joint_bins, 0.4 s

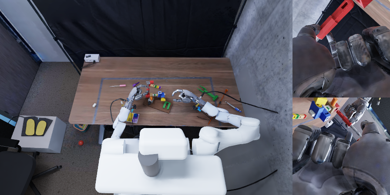R joints 4 -78 -112 -95 30 57 -12, 433 -139 230, -16 95 -27, -99 -15 6, 29, tips -51 -146 239, -48 -182 239, -25 -147 137, -3 -149 133, 15 -155 126. L joints 68 16 9 -97 5 -24 -5, 519 53 211, 22 -96 -16, 97 23 -5, 17, tips -68 153 225, -69 180 226, -35 153 129, -16 156 127, 5 164 120. Camera -160 41 1321, 48 2 -88, -1 -100 -2

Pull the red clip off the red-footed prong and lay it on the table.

128 128 128 128 128 128 128 83 128 128 128 128 128 128 128 128 128 128 128 128 128 128 128 130 131 127 120 129 140 125 0 128 128 128 128 128 128 128 128 128 128 128 128 128 128 128
